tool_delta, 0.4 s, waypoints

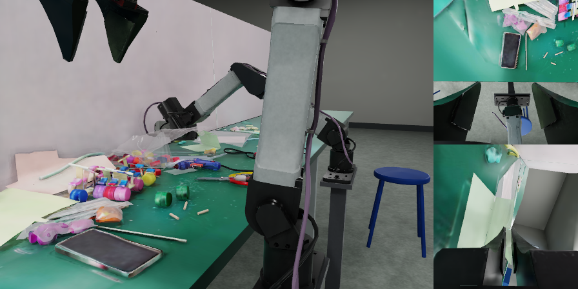R -87 212 1375, 4 27 96, -1 -96 27, 9. L -170 -38 501, -44 88 21, 42 -1 91, 87. Camera 275, 0 18 98, 100 0 0

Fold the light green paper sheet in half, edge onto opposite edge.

R517522485484494490523 L500500500
